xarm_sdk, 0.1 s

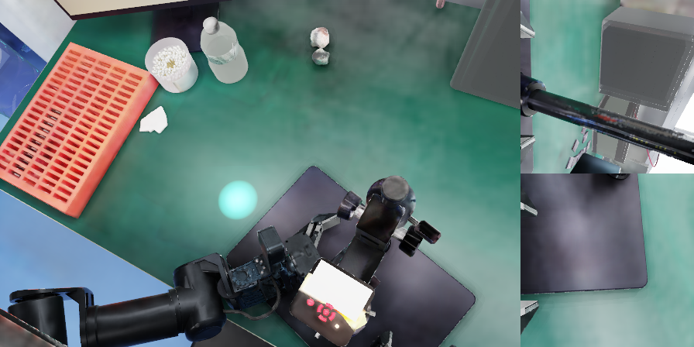R 210 -254 41, 51 1 -86, -30 -93 -19, 80. L 360 -106 65, 74 -66 -12, -62 -74 26, 89. Camera 222 -145 850, 22 30 -93, 40 -90 -19
right.set_servo_cartesian([209.9, -253.7, 40.6, -167.3, -27.9, -24.1])
right.set_gripper_position(634)
left.set_servo_cartesian([359.7, -106.2, 65.0, 115.0, -73.4, 24.2])
left.set_gripper_position(708)

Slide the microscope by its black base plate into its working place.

right.set_servo_cartesian([207.5, -258.0, 39.5, -167.9, -27.8, -24.1])
right.set_gripper_position(641)
left.set_gripper_position(717)
